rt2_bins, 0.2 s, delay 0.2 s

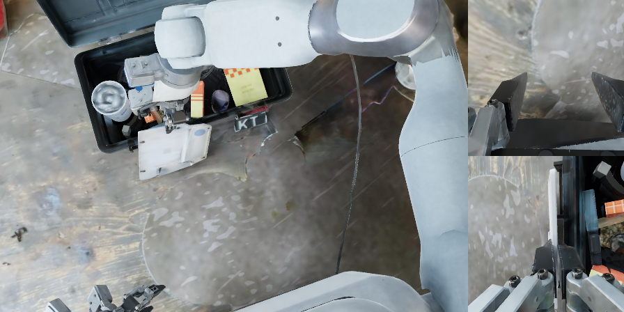R 427 52 198, -23 27 -93, 97 -3 -25, 4. L 122 195 87, 9 -54 -84, 54 -68 50, 60. Camera 156 9 1358, 15 -5 -99, -34 -94 0

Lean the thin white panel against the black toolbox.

0 132 128 126 128 128 128 255 128 128 128 128 128 128 105
